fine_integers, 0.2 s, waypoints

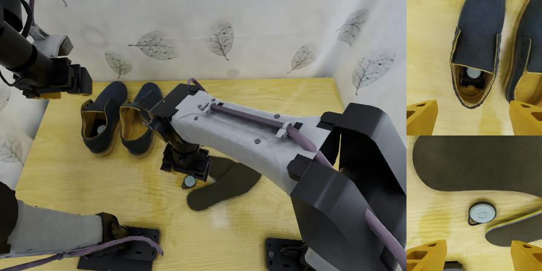R 171 71 60, -23 6 -97, -20 -98 -2, 54. L 309 341 198, 18 6 -98, 17 -98 -3, 60. Camera 54 1 562, 41 6 -91, 7 -100 -4
17056,7090,6028,-30646,2986,3642,5435,30907,34072,19792,-30680,-2580,-2818,6006

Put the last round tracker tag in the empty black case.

15694,5980,1696,-30844,3103,3916,5356,30959,34051,19829,-30720,-2544,-2785,5918
